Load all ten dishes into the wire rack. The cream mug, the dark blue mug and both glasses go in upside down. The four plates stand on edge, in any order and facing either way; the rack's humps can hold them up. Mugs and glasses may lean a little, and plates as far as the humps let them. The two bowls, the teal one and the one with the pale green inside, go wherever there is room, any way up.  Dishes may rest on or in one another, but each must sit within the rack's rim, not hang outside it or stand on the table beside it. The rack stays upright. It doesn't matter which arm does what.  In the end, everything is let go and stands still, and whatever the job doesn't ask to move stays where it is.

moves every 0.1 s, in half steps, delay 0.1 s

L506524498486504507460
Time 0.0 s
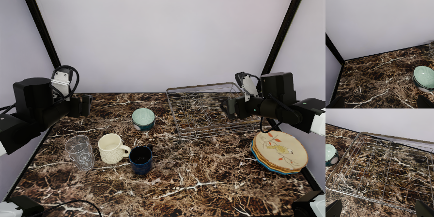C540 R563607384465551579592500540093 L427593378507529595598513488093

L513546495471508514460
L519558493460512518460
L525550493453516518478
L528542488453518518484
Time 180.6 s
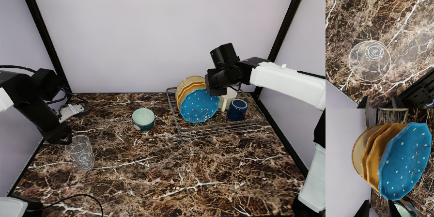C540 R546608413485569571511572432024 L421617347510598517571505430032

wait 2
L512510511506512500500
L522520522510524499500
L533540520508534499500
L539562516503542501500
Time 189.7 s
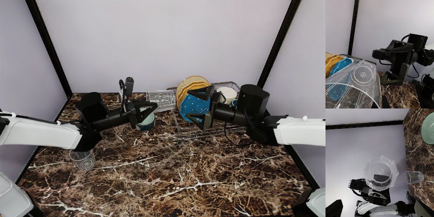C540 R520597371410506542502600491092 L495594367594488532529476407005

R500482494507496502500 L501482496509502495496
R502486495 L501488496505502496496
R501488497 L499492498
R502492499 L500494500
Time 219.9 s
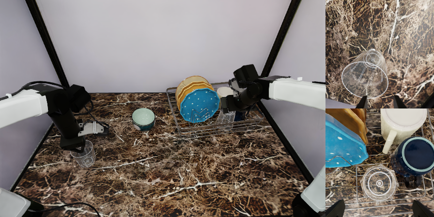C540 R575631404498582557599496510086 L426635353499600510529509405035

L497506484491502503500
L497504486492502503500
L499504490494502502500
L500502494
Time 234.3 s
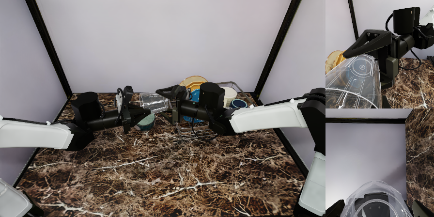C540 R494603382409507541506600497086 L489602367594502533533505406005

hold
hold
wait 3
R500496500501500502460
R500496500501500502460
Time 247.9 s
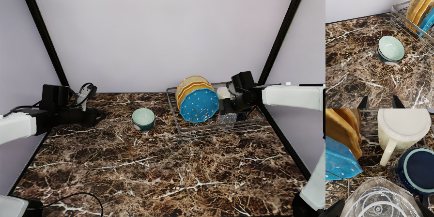C540 R576638411499577563599494510086 L441622384552555565584481450031

R501480502506498500500
R501480502
R499478504507500502500
R499478504507500502500
R499482504
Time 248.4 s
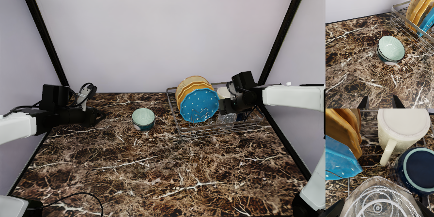C540 R576637411499577564599494510086 L441622384552555565584481450031

R499490504
R499498504
hold
hold
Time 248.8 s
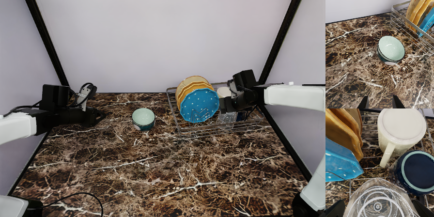C540 R576635411498576565599494509086 L441622384552555565584481450031

hold
hold
hold
R502504499
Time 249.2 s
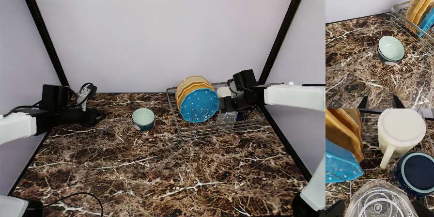C540 R576635412498575566599494509086 L441622384552555565584481450031

R505494483495500498500
R508486468490500495500
R509458452488500496500
R510434439488500496500
R488404443497492497462
R467382454506486498462
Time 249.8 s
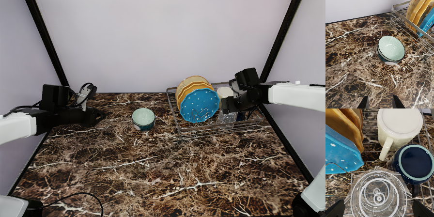C540 R577631406498578562599494511079 L441622384552555565584481450031

R438404467510476499476
R421440473507470495500
R419474475502466493500
R417494480499464492500
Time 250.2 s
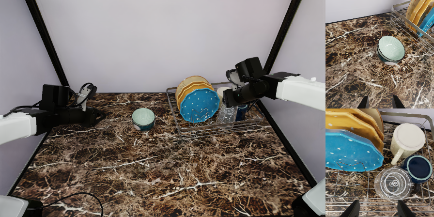C540 R569618402491574567598494520049 L441622384552555565584481450031

R412496486500464494500
R410500491500464494500
R402508494500462494500
R402512498500462494500
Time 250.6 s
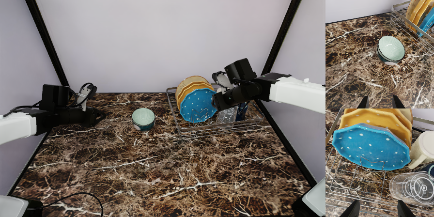C540 R554618397481574564592491539049 L441622384552555565584481450031

R400512499502462495500
R397510502503462497500
R398510504504462499500
R396512505504460499500
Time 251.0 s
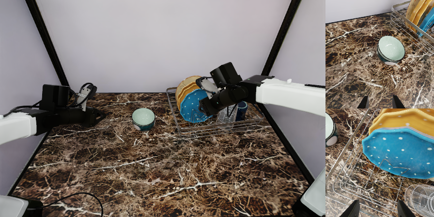C540 R541622395472576558583489555049 L441622384552555565584481450031

R394514507504460499500
R393516508503460497500
R391518509504460499500
R420510509504470499500
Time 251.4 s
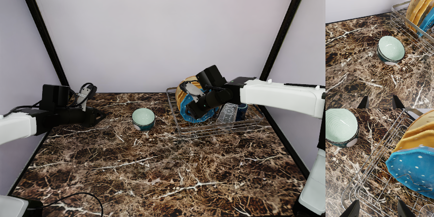C540 R526625394463577553571487569049 L441622384552555565584481450031

R422514508502470499500
R419514509502468499500
R402518511502464499500
R423520504499470498500
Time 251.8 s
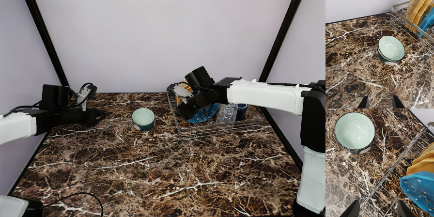C540 R517627395458576549563486577049 L441622384552555565584481450031

R423528499499468498500
R422526502499466498500
R407528507499462498500
R399538503499458498500
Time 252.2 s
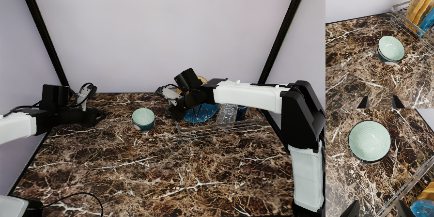C540 R504631397450576542549485586049 L441622384552555565584481450031

R404546493499458496500
R416546489496460495500
R441534489496468495500
R451526494497474499500
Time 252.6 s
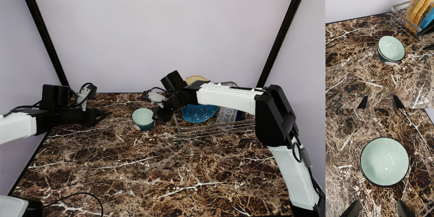C540 R490636399443575534534483593049 L441622384552555565584481450031

R460524495497480499500
R459522497498482501500
R461524497497484499500
R468528492497486497500
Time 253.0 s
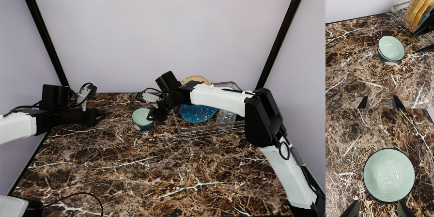C540 R484637400440574531527482595049 L441622384552555565584481450031

R472524493497488497500
R476522493497490497500
R476520493496490499500
R476522493496490499500
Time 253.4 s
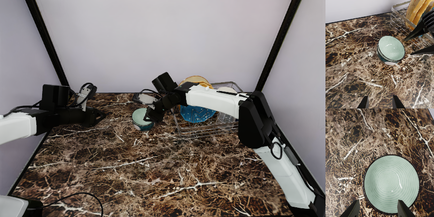C540 R480639400439573530523481595049 L441622384552555565584481450031

R478522493495490498500
R484522491495492498500
R488518489495492498500
R493518487494494496500
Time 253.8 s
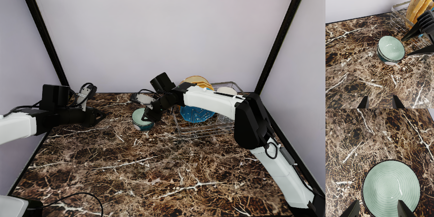C540 R478640401438573529522481596049 L441622384552555565584481450031

R493518487495494498500
R494516489495494498500
R494518489495494498500
R495516491495496498500
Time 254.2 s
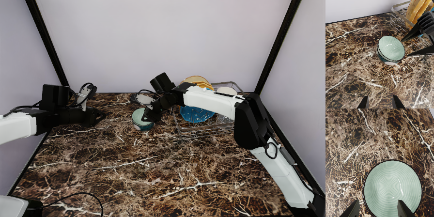C540 R478640401438573528521481596049 L441622384552555565584481450031

R495512493
R498506494
hold
R500494500
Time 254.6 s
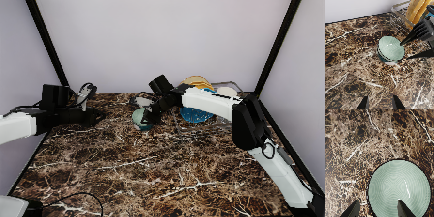C540 R477643399438575525519483597049 L441622384552555565584481450031

R501494502
R501494504
R501494502
R501494502
R501494502
R501494502
R501494502
R501496502
R501494502
R501496502
R501496502
R501496502
R501496502
R501496502
R480506497501498502500
R456516490501496502500
R452530489
R456558484
R476584485494498494500
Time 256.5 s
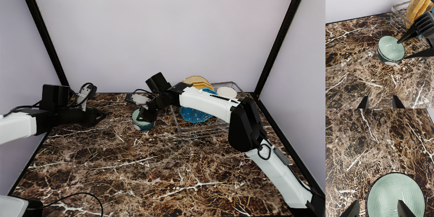C540 R472639399435571526517480597049 L441622384552555565584481450031

R483582500494502494500
R489560510
R490548514
R492538513
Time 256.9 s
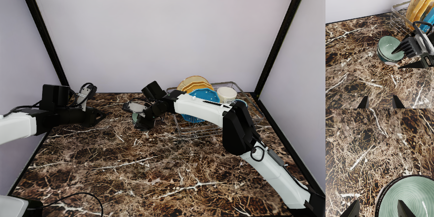C540 R470649397437574523515483597049 L441622384552555565584481450031

R492534513
R492532513
R494536513
R495538515
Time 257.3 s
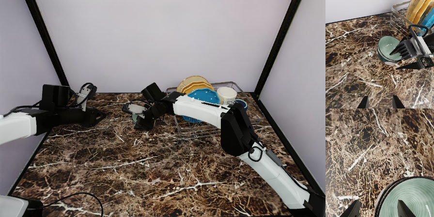C540 R469650398436574523515482597049 L441622384552555565584481450031

R493538515
R493538515
R496534512500504500493
R497530510500504500493
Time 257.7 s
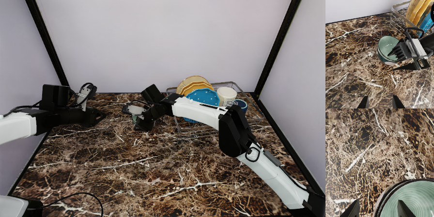C540 R468653399436574523515482597047 L441622384552555565584481450031

R499524509500504500495
R501526508
R503528508
R502528506
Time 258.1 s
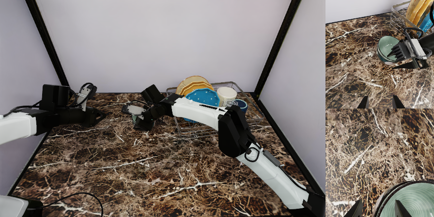C540 R467653399436573524515482597042 L441622384552555565584481450031

R501528504497504497492
R503528501497504497492
R504522501497502497495
R503504501
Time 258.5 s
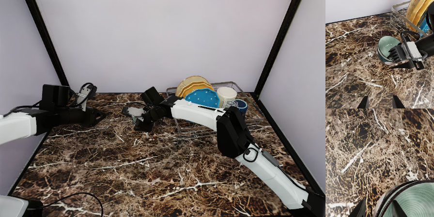C540 R467656400437573524516482597034 L441622384552555565584481450031

hold
hold
R499500498500500500466
R499500498500500500466
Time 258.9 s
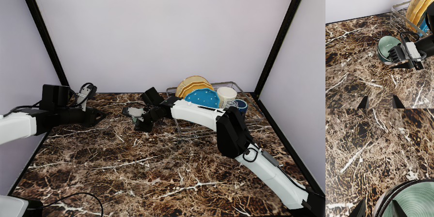C540 R467656400437573525517482597027 L441622384552555565584481450031

R501502496497498499481
R504506494497498497482
R504506494497498497483
R504506492497498497483
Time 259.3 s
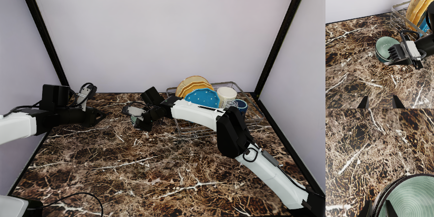C540 R467656401436573526517481597018 L441622384552555565584481450031

R504504494
R504504494
R504506494
R502504495
R501504496
R501504496
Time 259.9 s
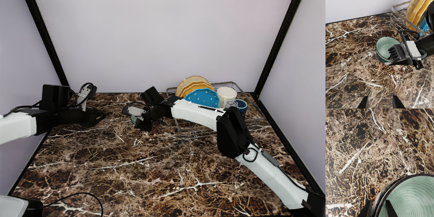C540 R467655400437573525517482597018 L441622384552555565584481450031

R501504497
R502504499
R501504497
R499504498
R499504498
R501504497
R499504498
R499504498
R499504498
R499504498
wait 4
R502504499
hold
hold
hold
R499504498
R498484501504500505490
R496464501507500508490
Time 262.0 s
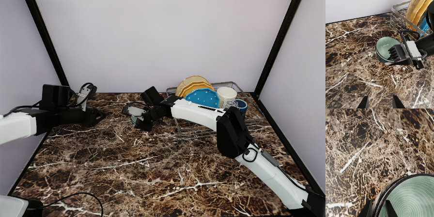C540 R468656400437573525517482597018 L441622384552555565584481450031

R503438501510500511490
R506412500513500512490
R511386500514502514490
R511360502517506517490
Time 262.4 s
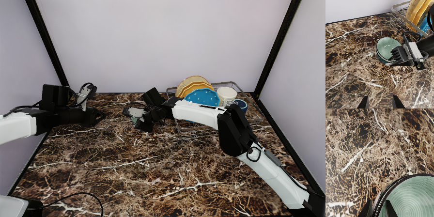C540 R468656399435572524515481597018 L441622384552555565584481450031

R519324493520514521490
R511326500522514522490
R501328515526514525490
R482334532531512527490
